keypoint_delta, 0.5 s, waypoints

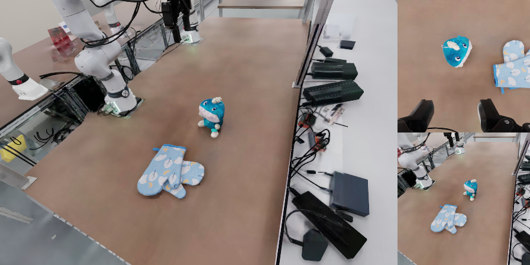R -82 246 669, 3 100 2, -37 3 -93, 58. Camera 730, -8 75 65, 99 11 0

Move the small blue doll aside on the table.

R511524500509501484490500513
